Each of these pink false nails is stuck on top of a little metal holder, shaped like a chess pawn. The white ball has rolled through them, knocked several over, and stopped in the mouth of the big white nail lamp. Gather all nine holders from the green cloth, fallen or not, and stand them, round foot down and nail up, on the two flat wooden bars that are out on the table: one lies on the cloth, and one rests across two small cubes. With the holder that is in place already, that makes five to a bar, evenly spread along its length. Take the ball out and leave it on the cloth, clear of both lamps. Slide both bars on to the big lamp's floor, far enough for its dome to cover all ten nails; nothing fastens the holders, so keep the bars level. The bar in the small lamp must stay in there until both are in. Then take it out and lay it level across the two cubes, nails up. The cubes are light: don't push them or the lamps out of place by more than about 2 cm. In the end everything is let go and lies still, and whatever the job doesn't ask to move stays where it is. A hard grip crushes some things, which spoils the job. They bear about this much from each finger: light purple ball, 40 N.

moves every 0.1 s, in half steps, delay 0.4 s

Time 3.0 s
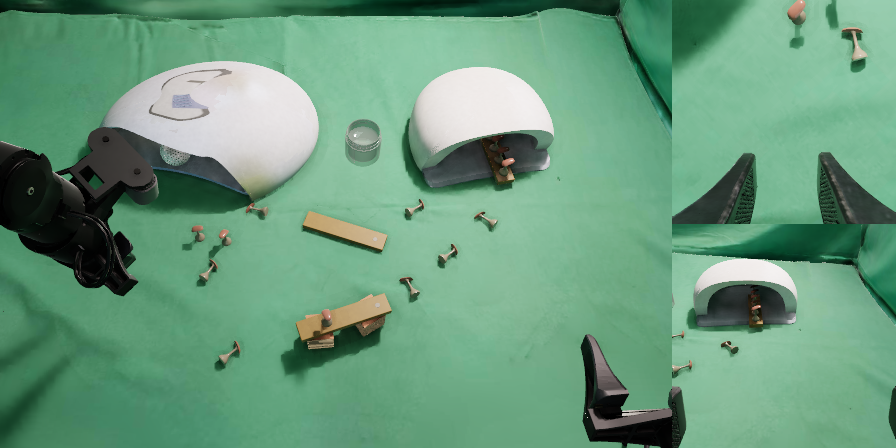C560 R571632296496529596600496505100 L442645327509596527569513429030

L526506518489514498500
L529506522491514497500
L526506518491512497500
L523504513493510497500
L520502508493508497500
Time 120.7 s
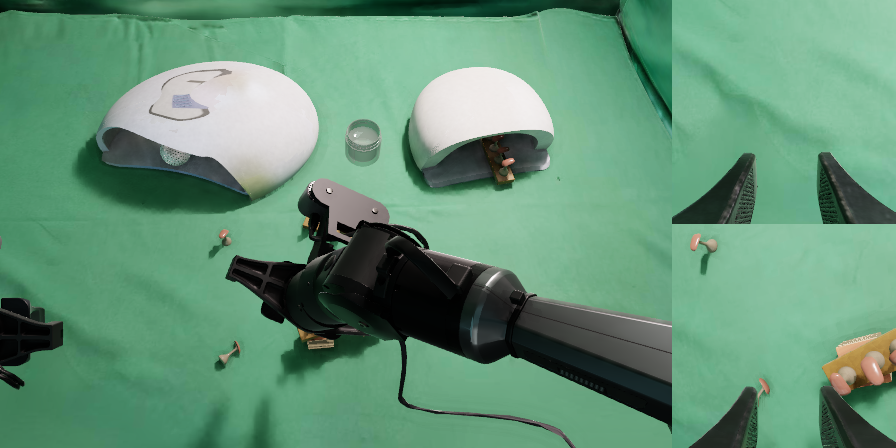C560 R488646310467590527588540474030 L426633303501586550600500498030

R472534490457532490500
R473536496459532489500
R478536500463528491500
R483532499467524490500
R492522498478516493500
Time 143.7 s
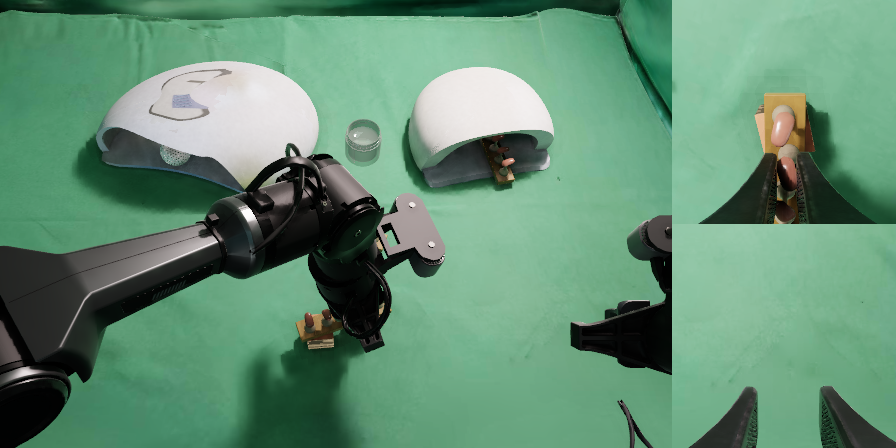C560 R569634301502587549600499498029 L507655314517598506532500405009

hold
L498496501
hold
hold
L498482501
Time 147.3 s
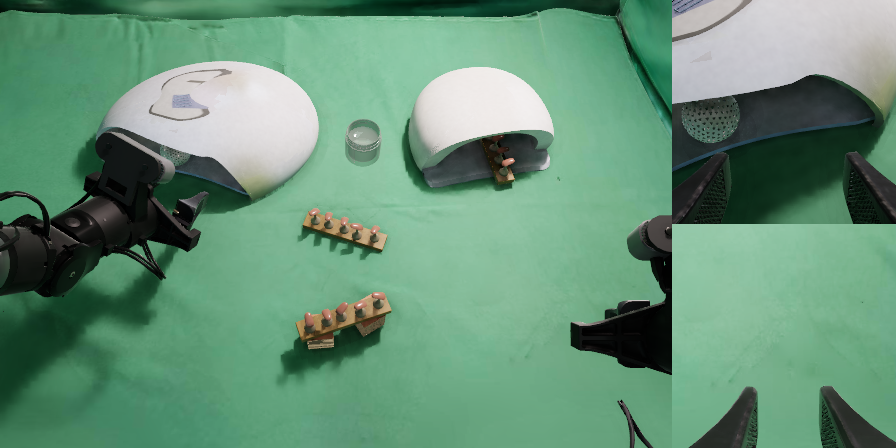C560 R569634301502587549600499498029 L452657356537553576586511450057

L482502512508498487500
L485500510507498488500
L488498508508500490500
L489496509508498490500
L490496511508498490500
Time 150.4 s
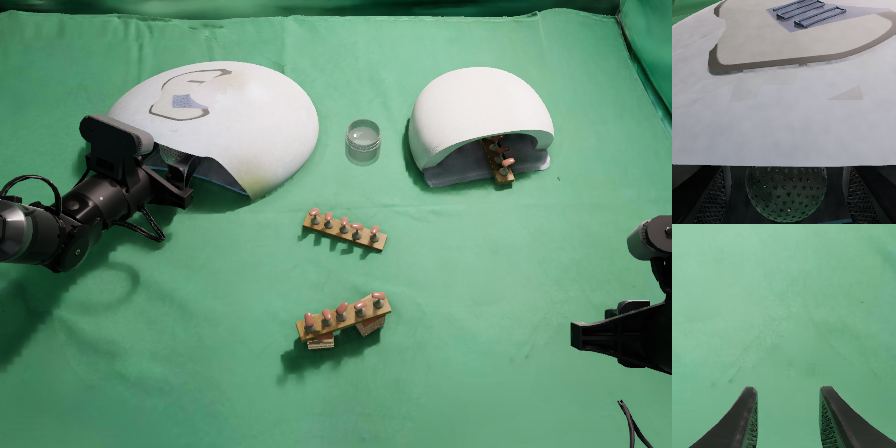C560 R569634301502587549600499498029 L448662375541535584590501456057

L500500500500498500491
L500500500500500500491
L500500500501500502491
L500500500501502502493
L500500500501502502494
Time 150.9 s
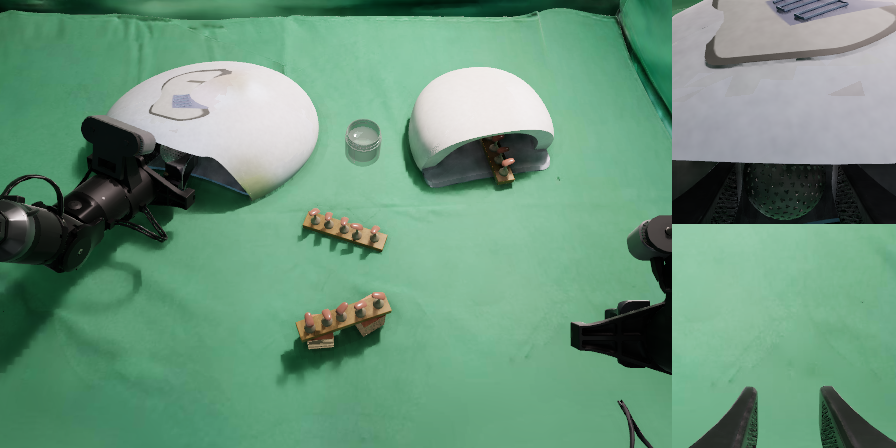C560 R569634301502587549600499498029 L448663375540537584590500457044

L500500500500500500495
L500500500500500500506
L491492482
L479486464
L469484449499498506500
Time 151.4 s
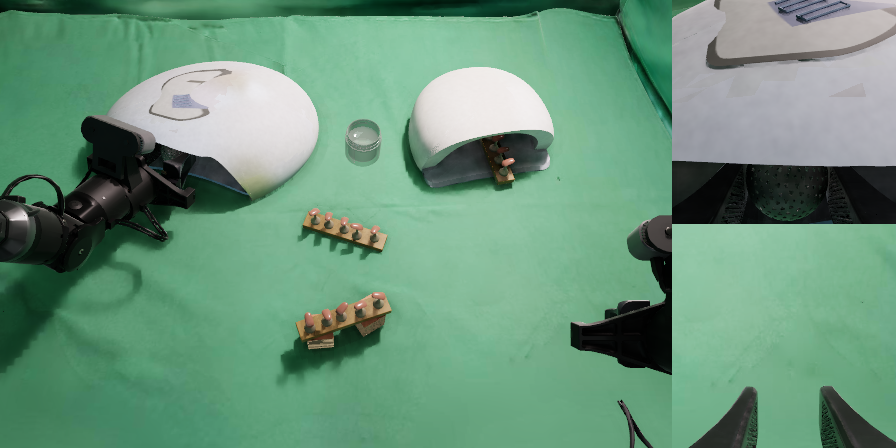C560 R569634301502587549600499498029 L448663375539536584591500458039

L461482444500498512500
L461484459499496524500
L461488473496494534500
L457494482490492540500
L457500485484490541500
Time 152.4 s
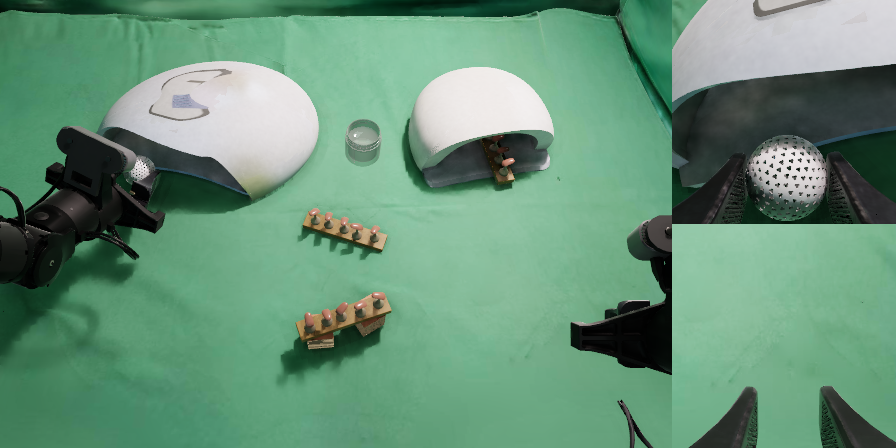C560 R569634301502587549600499498029 L437660364525551582589521460039

L442498488459502517500
L435498485458504506500
L437500484457510497500
L462500486470508491500
L470504486475510483500
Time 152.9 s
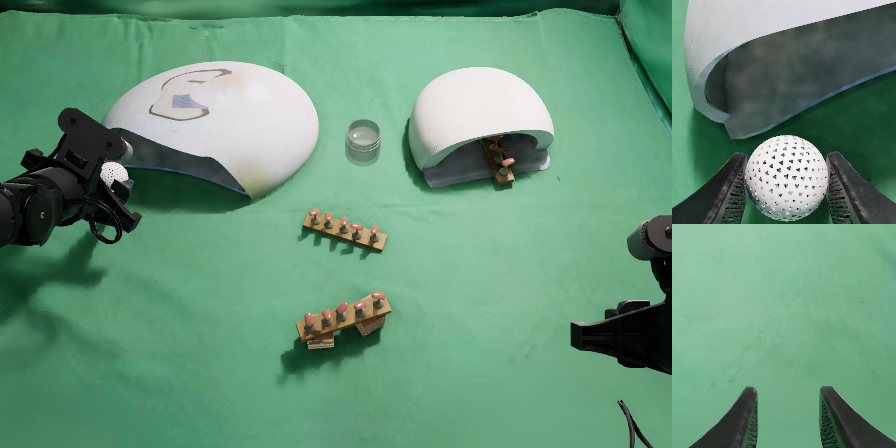C560 R569634301502587549600499498030 L428661362510572569582533454039

L471510485476510482500
L471508488478512481500
L476512489483510482500
L485514491489508483500
L490516492493506486500
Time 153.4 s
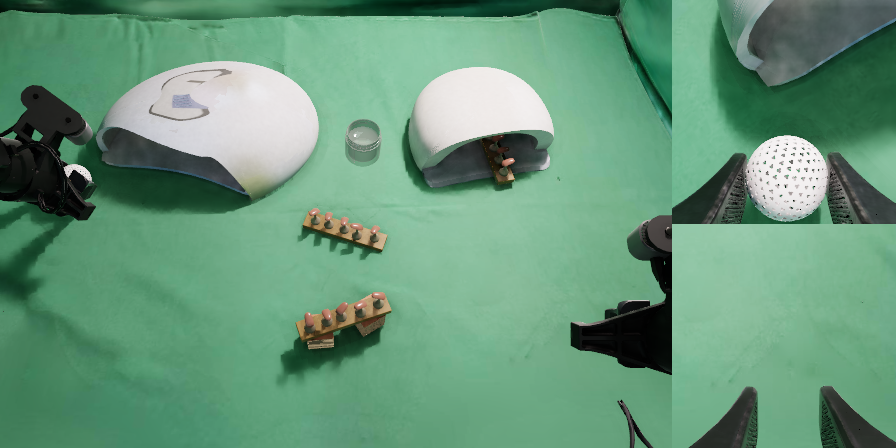C560 R569634301502587549600499498030 L417660361514585550580520443039

L492516496494504487500
L492514496494504487500
L492514496494504487500
L492510496495502489500
L495506496497502492500
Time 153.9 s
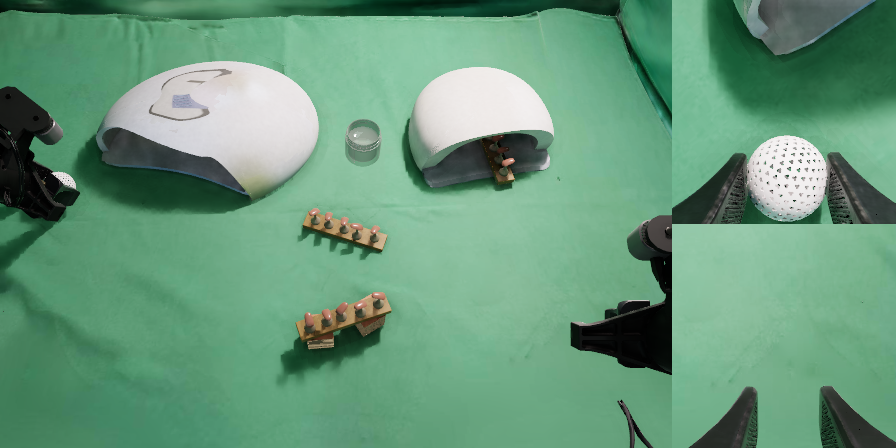C560 R569634301502587549600499498030 L412663360525587542578508438039

L499502496
L501502497
L501502497
L499502496
L502502496
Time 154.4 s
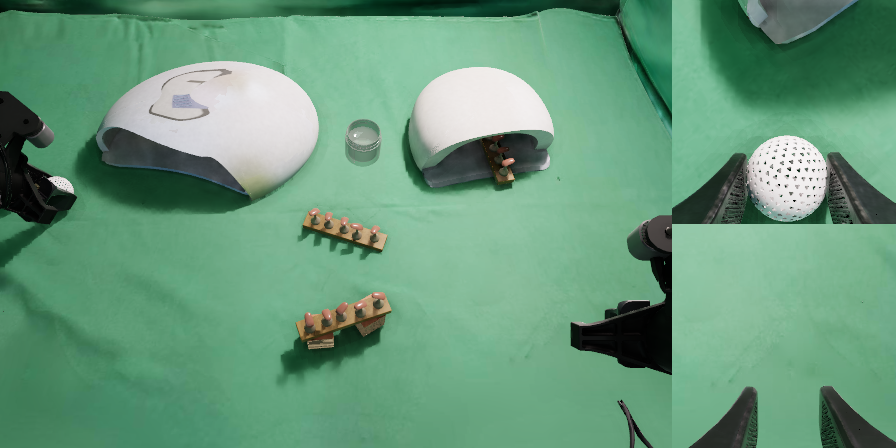C560 R569634301502587549600499498030 L411665360531587539576502435039

L502502496
hold
hold
L501502497500500500517
L501502497500500500517
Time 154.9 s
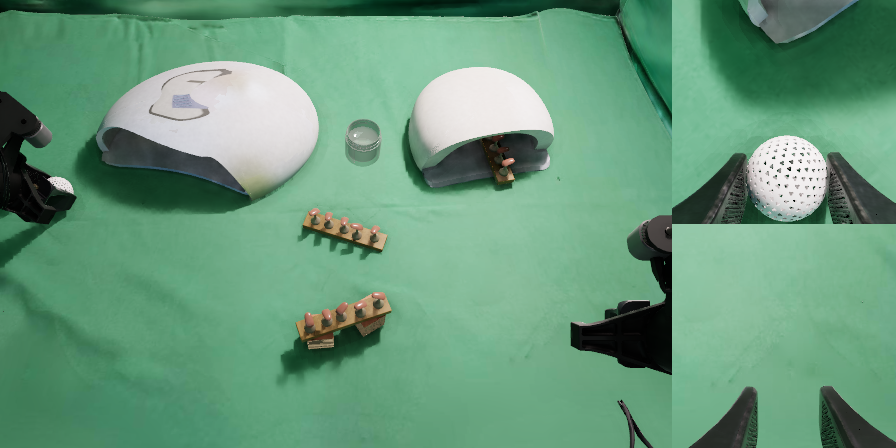C560 R569634301502587549600499498030 L411665359532586539577501436039

L502502499500500500511
L500500500
hold
hold
hold
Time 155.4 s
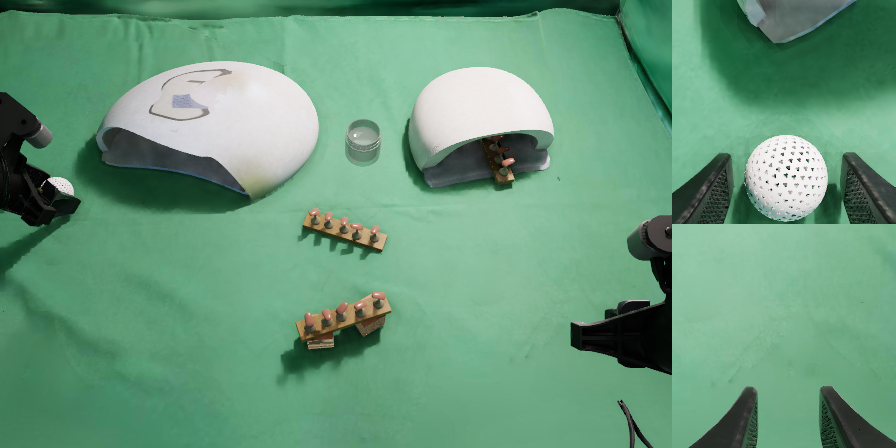C560 R569634301502587549600499498030 L411665359532586539576501436055

L496486493
L491472489
L488460486
L487450484
L509440485502506503500
L532432486505512504500
L566426488509522506495
L598426489512532507495
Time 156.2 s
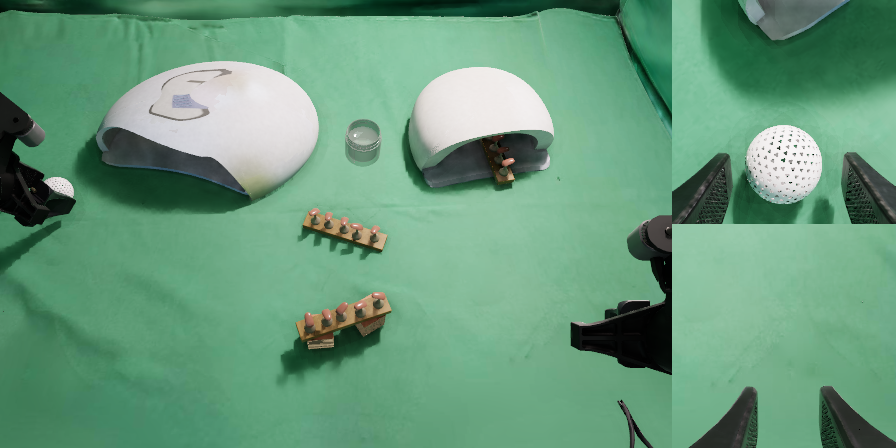C560 R569634301502587549600499498030 L410662358533586539576500435055

L605442489509536506491
L599460487506536506491
L582474489503532505491
L579478493504534507492
L583478496504536507495
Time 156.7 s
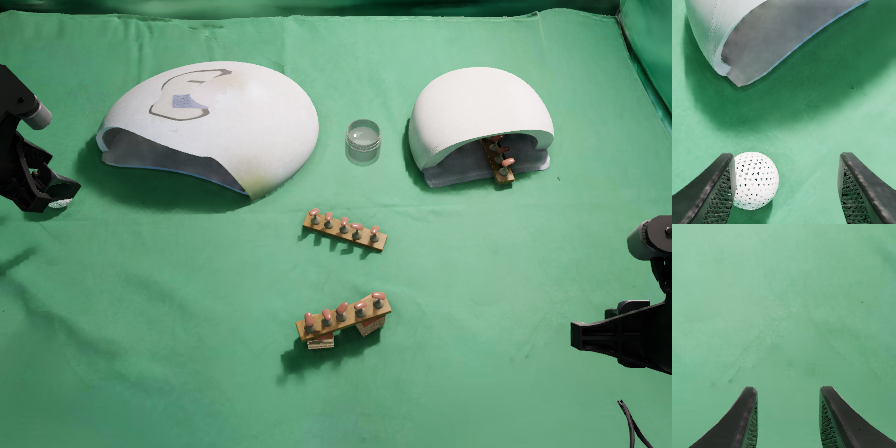C560 R569634301502587549600499498030 L420649356536585539568505427050

L574480497504532507500
L576486496504534507500
L579492496503536508500
L570496497502532506500
L574498497502532506500
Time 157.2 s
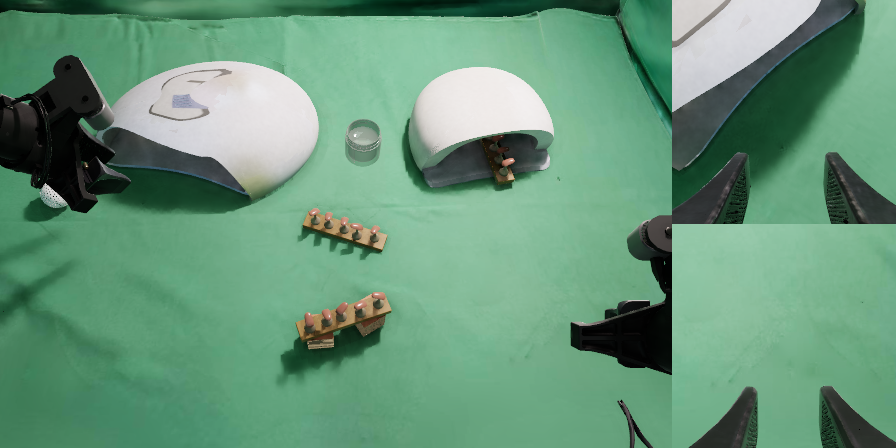C560 R569634301502587549600499498030 L438645354542585531550507413037

L579498496503536508500
L570498497503532508500
L573502495503534508500
L576504496501536509500
L564504496503532508500
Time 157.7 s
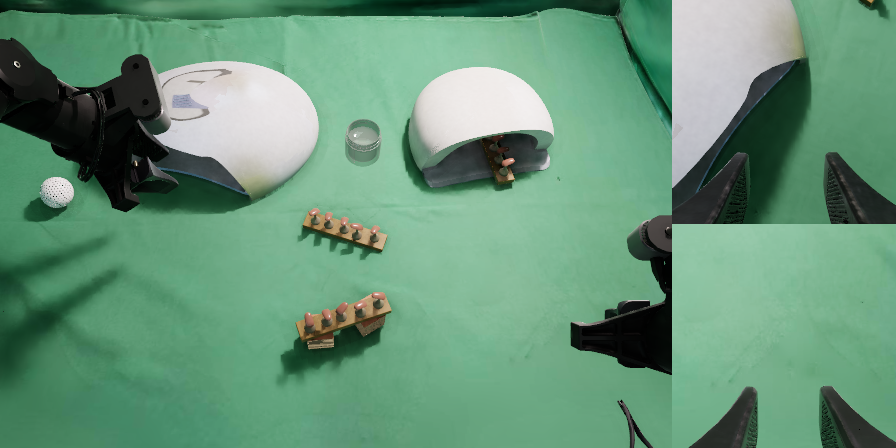C560 R569634301502587549600499498030 L453644353546586522529508405037

L569510496502534511500
L573516495502536511500
L560514497502530511500
L557522496500530512500
L551526498499530513500
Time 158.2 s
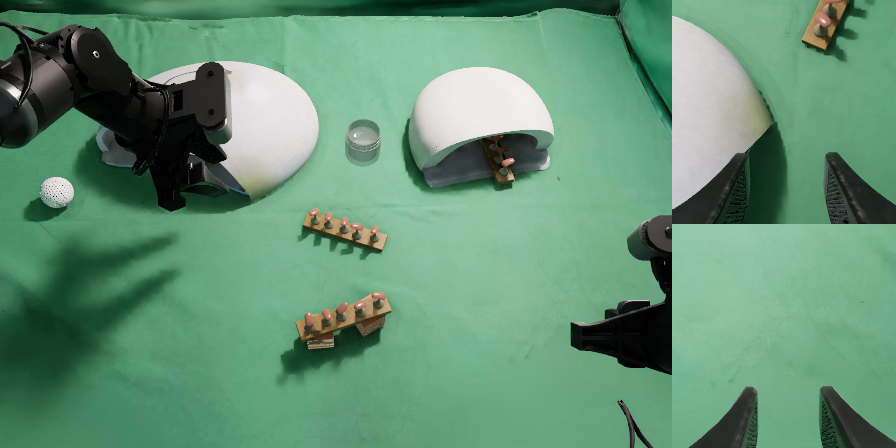C560 R569634301502587549600499498030 L468646352546588511507509401037

L549528499499530513500
L532520498501520509500
L525516498500516507500
L522512500502514506500
L523512502503516508500
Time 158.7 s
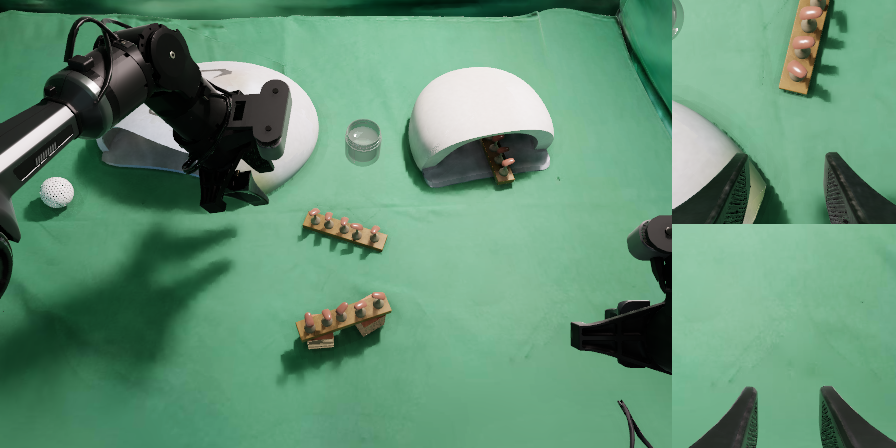C560 R569634301502587549600499498030 L481651351542591501486507401037

L523512499503516508500
L519510500502514506500
L517508501503512505500
L516508502503510505500
L517506501503510505500
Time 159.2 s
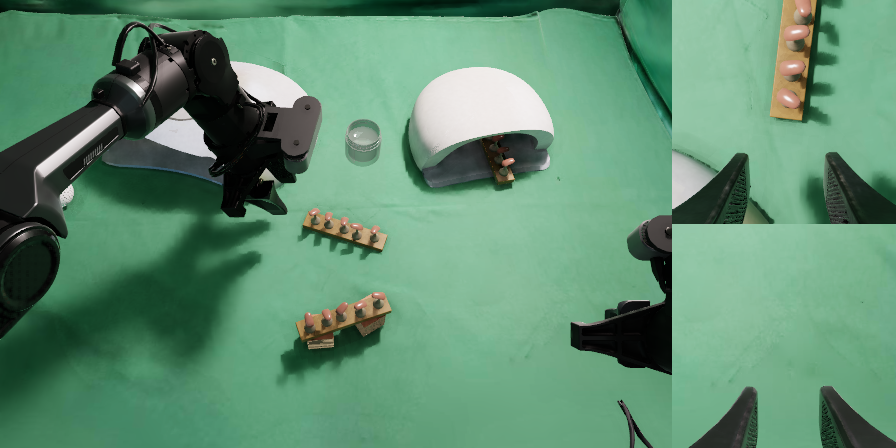C560 R569634301502587549600499498030 L486655350537593495475505403037

L514504500502510503500
L510502501502508503500
L506498501502504503500
L503496501
L503494501
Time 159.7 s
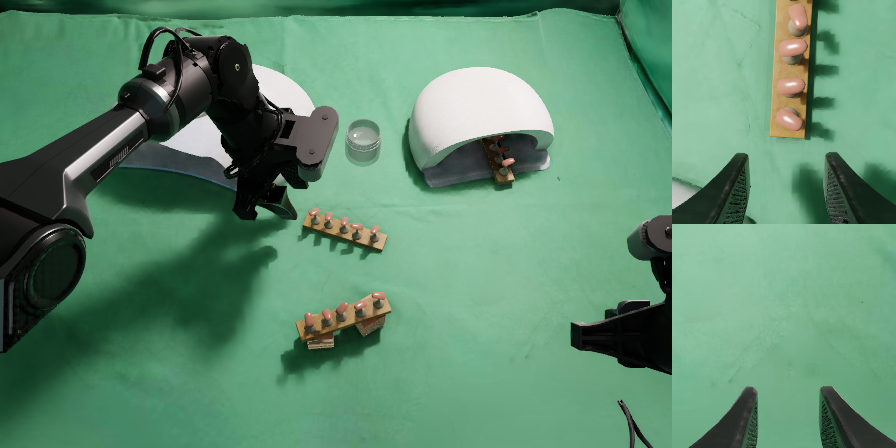C560 R569634301502587549600499498030 L489658350535593493469504405037

L503494501
L503494501
L503496501
L503496501
hold
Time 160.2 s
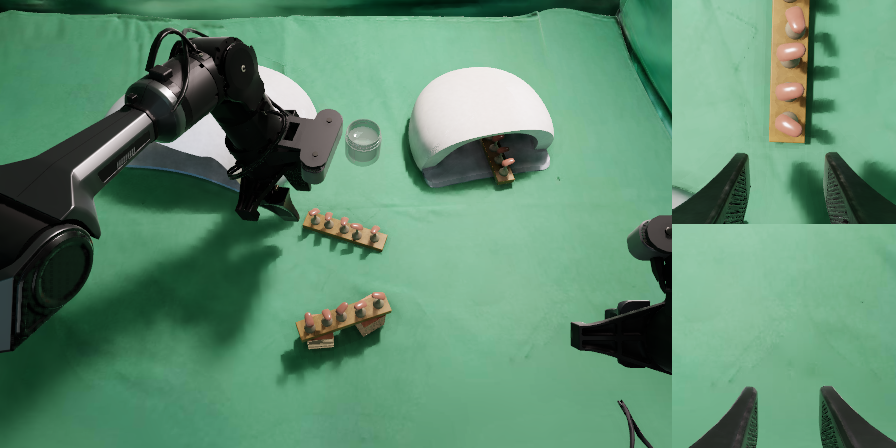C560 R569634301502587549600499498030 L489659350534594492468504405037

hold
hold
hold
L509520499497502499500
L519542497494504499500
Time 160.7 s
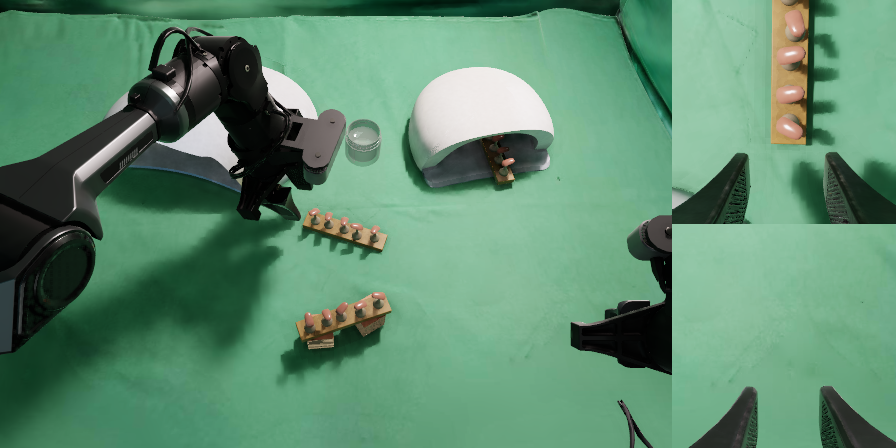C560 R569634301502587549600499498030 L490658350533594492466504406037

L521552496494504499500
L523554495494504499500
L518534498
L514516503
L511504505
L509500506
L508502504
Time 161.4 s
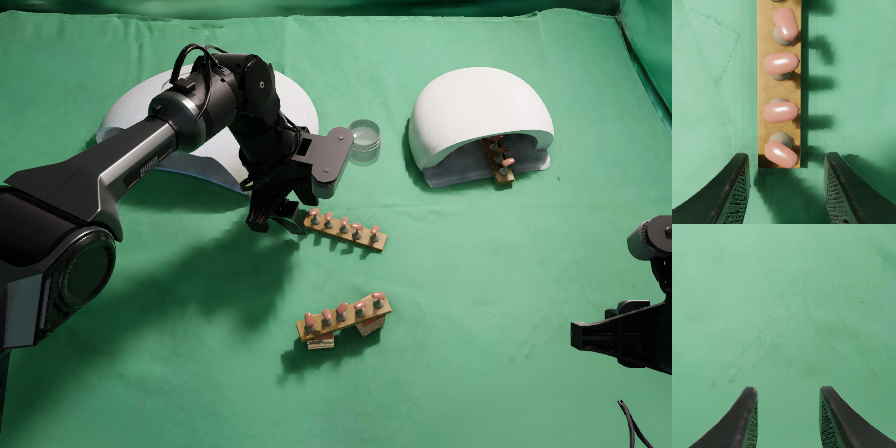C560 R569634301502587549600499498030 L492666349531594488465499406037

L508502504
L507502503
L503502501
L500502500500500500463
L499504498498500501463
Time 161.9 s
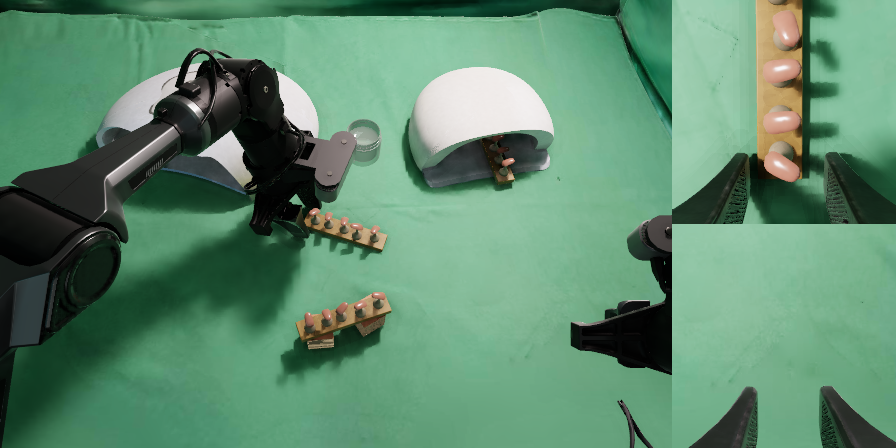C560 R569634301502587549600499498030 L492667349532594488465500407037

L499504498498500501478
L499502498498500501479
L499502498500500500479
L500502500500500500479
L495494496
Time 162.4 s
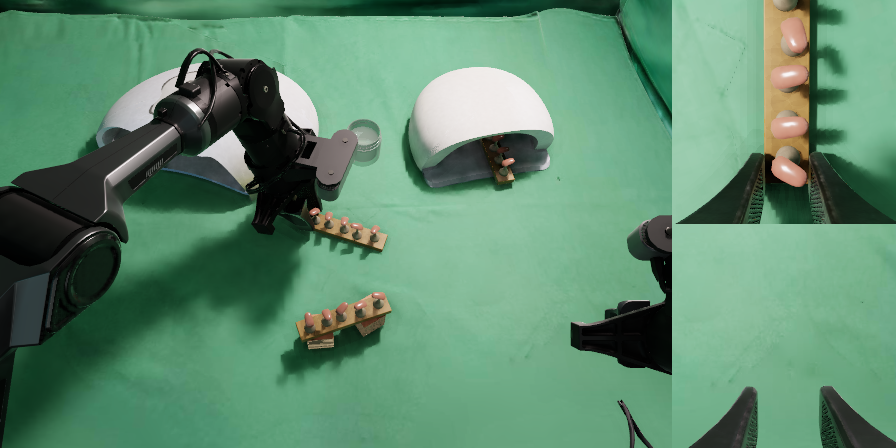C560 R569634301502587549600499498030 L493667349533594489465501407021

L492486491499500503490
L487482487498496501490
L483478485500492500490
L479480483502488499490
L479480483503484498490
L472482475503474498490
L464486466503466498490
L453488457503458498490
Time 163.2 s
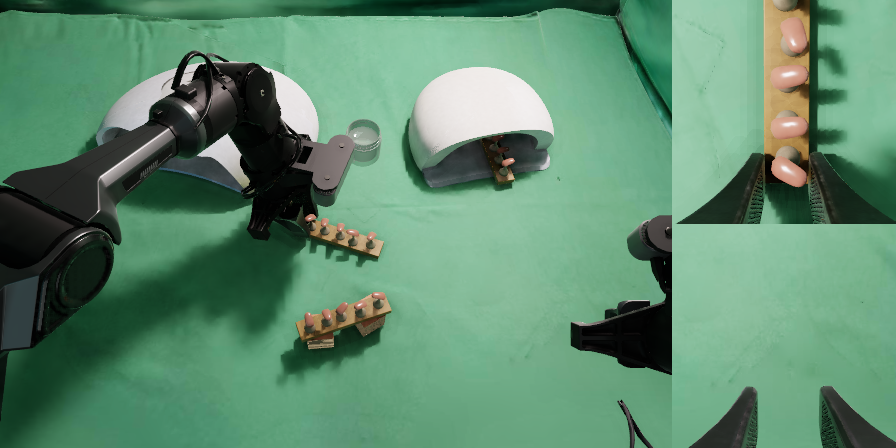C560 R569634301502587549600499498030 L491666346532594487465499406021

L448490453502452496490
L443490461502448496490
L440490470502446496483
L439490480503446498488
L438492486503446498488
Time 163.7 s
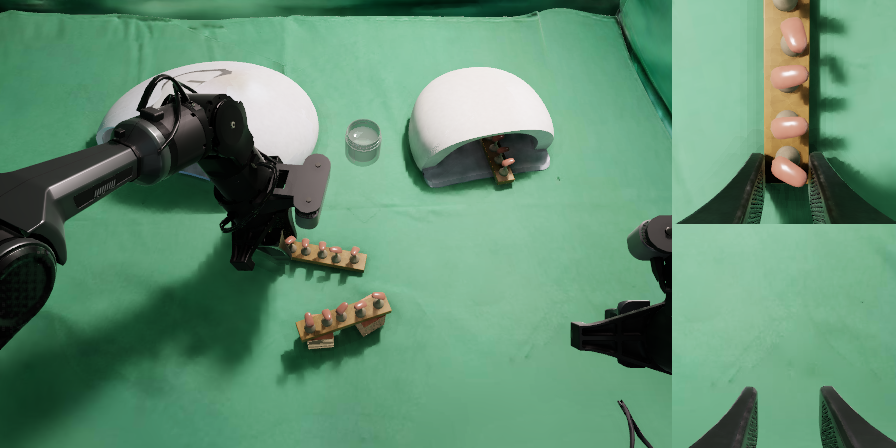C560 R569634301502587549600499498030 L484666337533594493482499402019

L500500500500500500488
L500500500500500500490
L503498501
L495496492
L495494496
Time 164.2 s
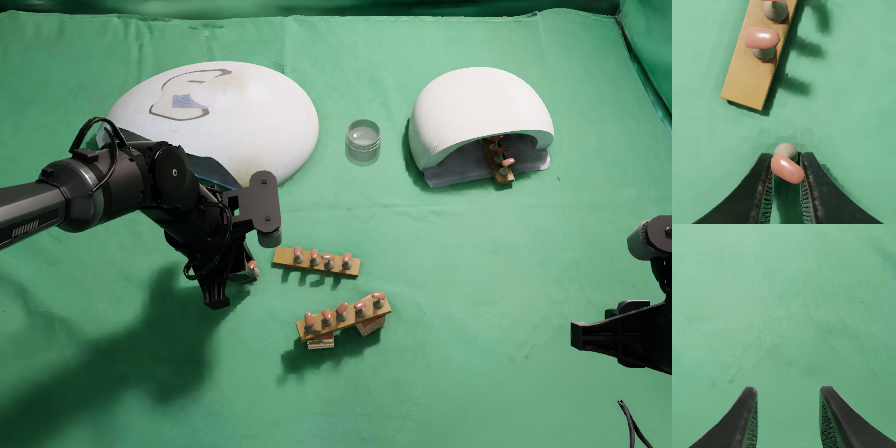C560 R569634301502587549600499498030 L474666330534594504515499401013

L497492499
L497492499
L497478499
L498470497
L505472504501508502490
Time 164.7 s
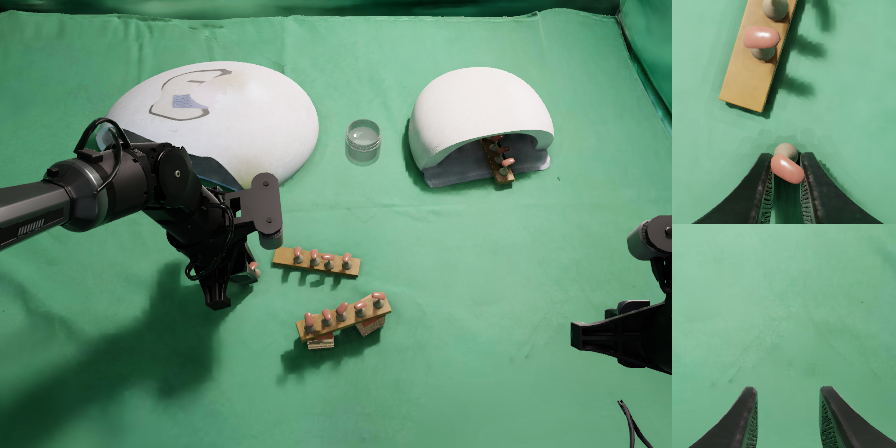C560 R569634301502587549600499498030 L474667330533594503512498401013

L513478508499516503490
L519486514501526504490
L523496516502530506490
L524504515502534506490
L524506515502534506490
L515506509501524504490
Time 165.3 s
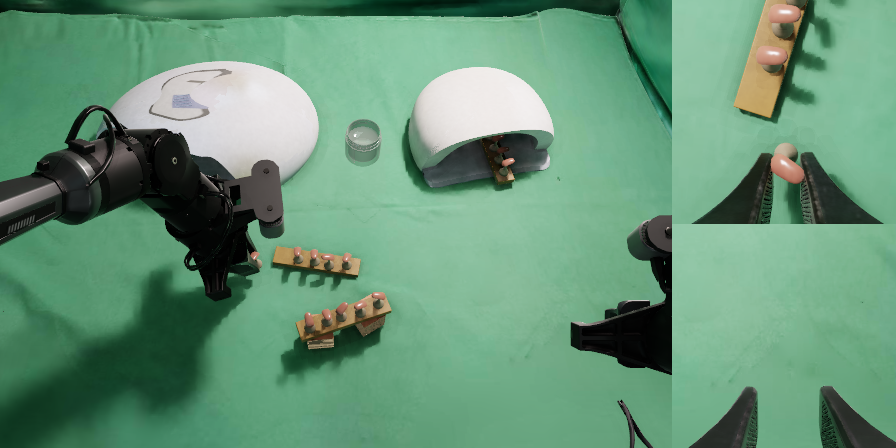C560 R569634301502587549600499498030 L476662331535594503511499401013

L512508507501522504490
L510508508501520504490
L513508508501520504490
L508506504501516504490
L504510502501510504490
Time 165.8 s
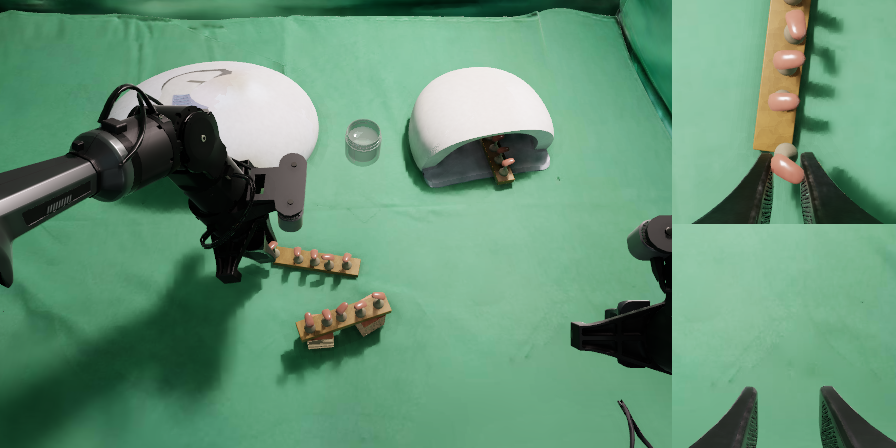C560 R569634301502587549600499498030 L481662335533594498493500400013

L501516502499508503490
L502520503501506502490
L502516503501506502490
L502510503
L502506503
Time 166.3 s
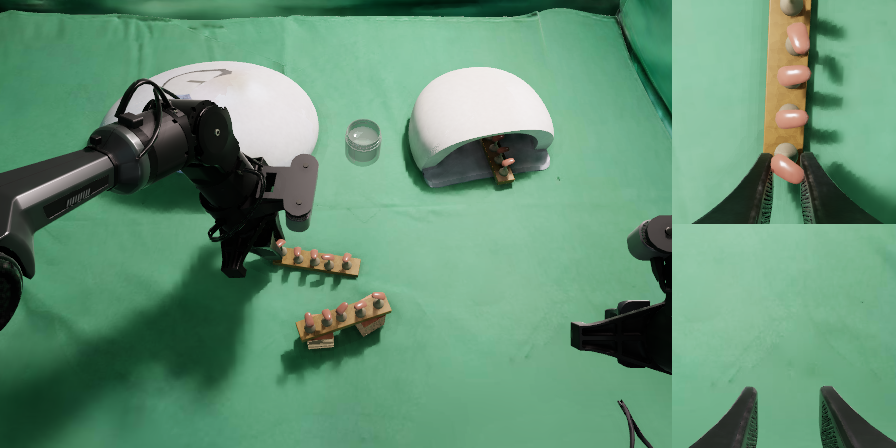C560 R569634301502587549600499498030 L483663336532595496486500401013

L502504503
L502504503
L503504505
L502502503
L502500503
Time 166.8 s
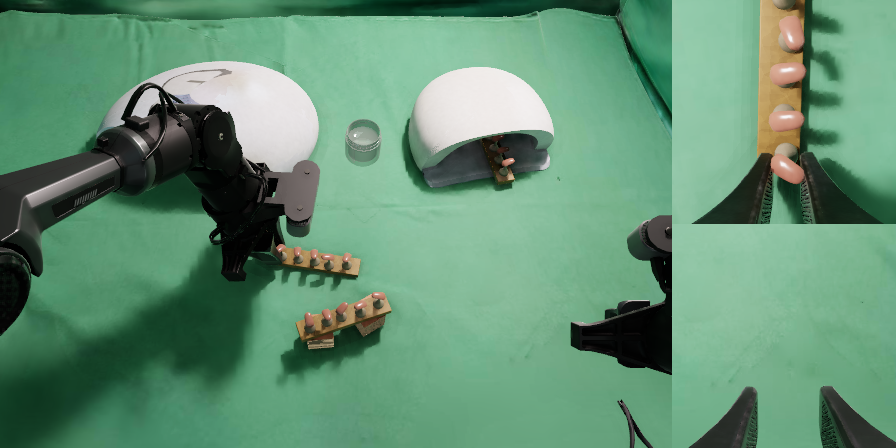C560 R569634301502587549600499498030 L482665336531595494484499401013

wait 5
L495504503
L494510506
L494508506
L493506504
L492506503
L492506503
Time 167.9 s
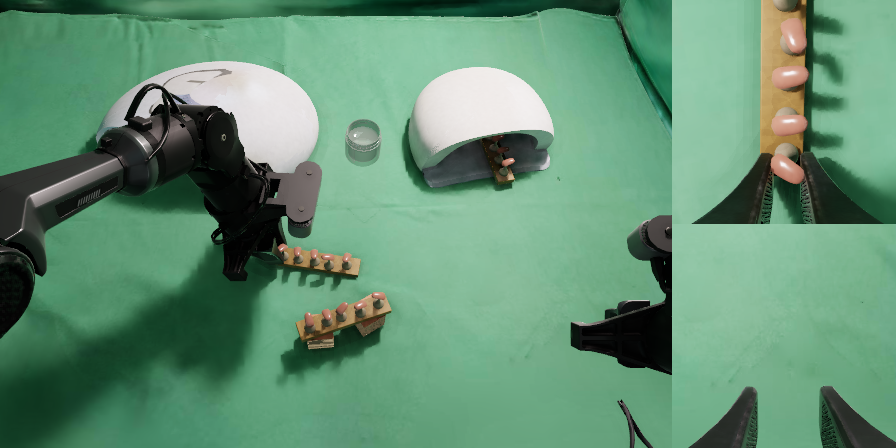C560 R569634301502587549600499498030 L483666336531595494483500401013

L492506503
L494506502
L496504501
L496504501
L497504499
L497504499
L499504498
L499504498
hold
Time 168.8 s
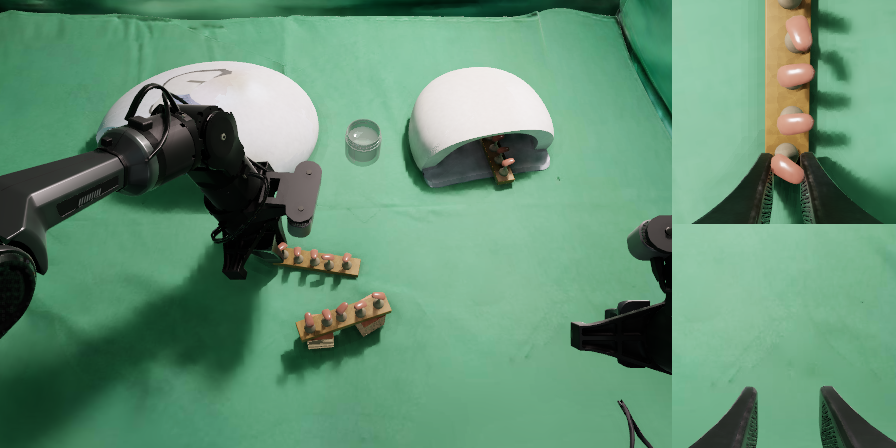C560 R569634301502587549600499498030 L483666337531595495482501402013

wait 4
L499502498500498500523
L499502498500498500523
L499502498500500500517
L503490501
L506486501
L506488501
L506488501
L506492501
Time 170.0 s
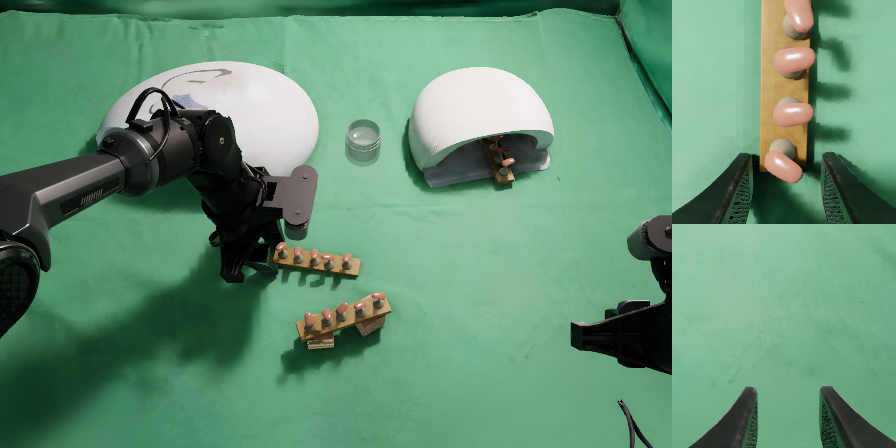C560 R569634301502587549600499498030 L482668336530595494484499401034

L507498500501502494500
L510502501500504493500
L510504501500504493500
L506506498
L502506499
L499508498
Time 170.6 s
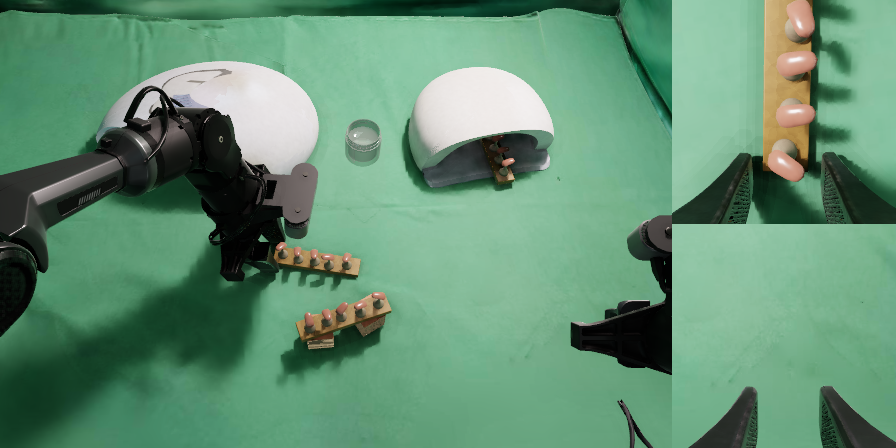C560 R569634301502587549600499498030 L482667337531595494483500401034

L499508498
L497506499
L497506499
L497506499
L499504498
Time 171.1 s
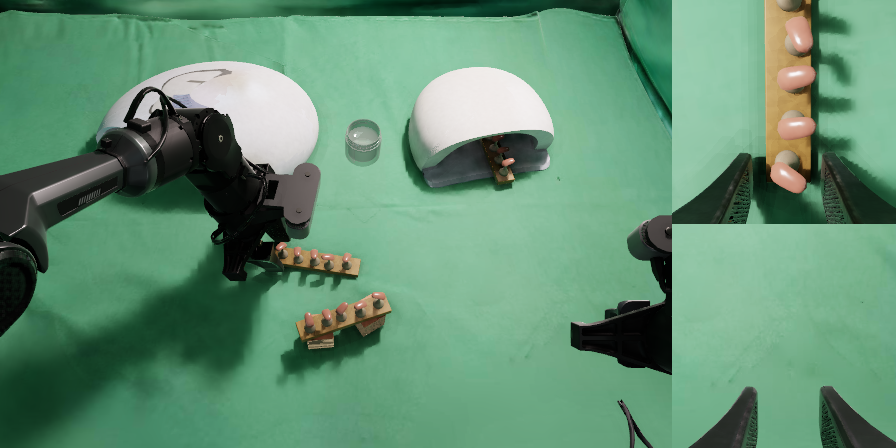C560 R569634301502587549600499498030 L483667337534594495481501402034

hold
hold
hold
L500500500500500500466
L500500500500500500466
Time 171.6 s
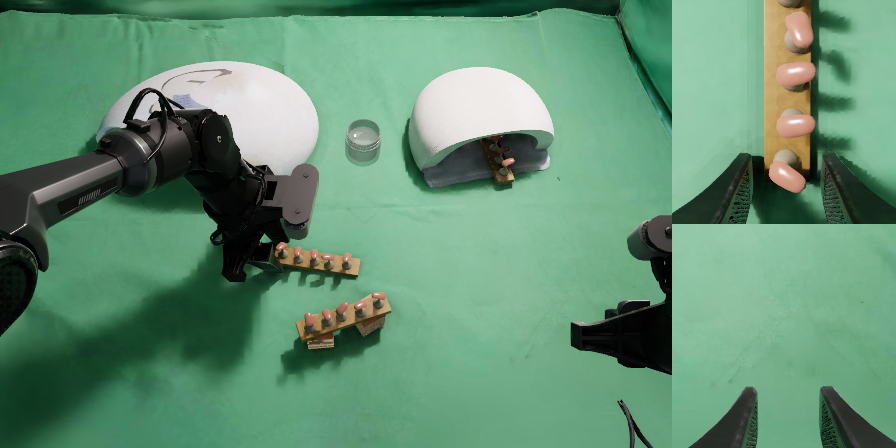C560 R569634301502587549600499498030 L483668337534594494482500402034

L500500500500500500478
L500500500500500500478
L500500500500500500478
L501492497
L501482494500502500490
L497476495498500501490
L493470497500498500490
L484468494500492500490
L475472495503486501490
L461478488500474500490
L452482486500466500490
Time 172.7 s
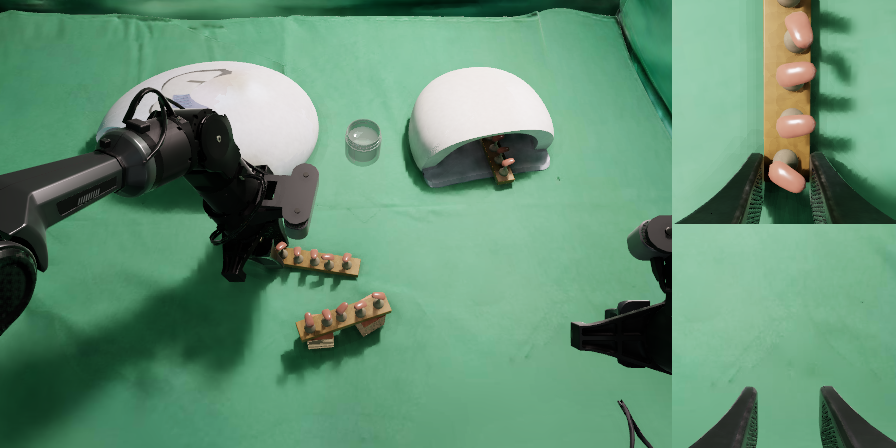C560 R569634301502587549600499498030 L483667336534594494482500402022

L444482487502460499490
L438482490504454499490
L436484497504452499490
L436486501503450498490
L437488506503452501490
